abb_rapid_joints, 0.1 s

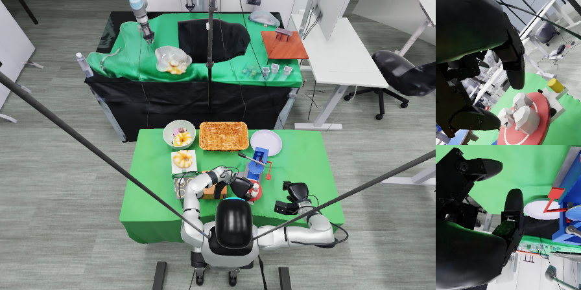R joints -8 -113 54 -17 11 -5 -46, 240 -280 193, 25 8 -96, 91 32 27, 27, tips -3 70 125, 2 104 125, -40 49 63. L joints -80 17 -83 35 86 -38 63, 261 -83 153, 31 -39 -87, 86 49 9, 43, tips -14 -60 124, -14 -113 123, -51 -47 58. Camera -164 47 1265, 53 1 -85, 3 -100 1
T_ROB_R: MoveAbsJ [-8.0,-112.9,54.4,-17.2,11.3,-5.5,-45.6], vmax, fine, tool0;
T_ROB_R: g_MoveTo 27.2;
T_ROB_R: Set_thumb [-2.7,69.6,125.1];
T_ROB_R: Set_index [1.7,104.3,124.9];
T_ROB_R: Set_middle [-40.0,49.4,63.0];
T_ROB_L: MoveAbsJ [-79.7,17.1,-83.0,34.5,86.3,-38.5,62.8], vmax, fine, tool0;
T_ROB_L: g_MoveTo 43.2;
T_ROB_L: Set_thumb [-14.4,-60.2,124.2];
T_ROB_L: Set_index [-14.3,-113.3,123.1];
T_ROB_L: Set_middle [-50.6,-47.3,57.6];

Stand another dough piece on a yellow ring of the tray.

T_ROB_R: g_MoveTo 32.4;
T_ROB_R: Set_thumb [-2.7,70.0,125.1];
T_ROB_R: Set_index [1.9,103.6,124.7];
T_ROB_L: MoveAbsJ [-80.7,15.6,-83.4,34.6,87.6,-37.6,62.3], vmax, fine, tool0;
T_ROB_L: g_MoveTo 49.7;
T_ROB_L: Set_index [-14.1,-112.6,123.0];
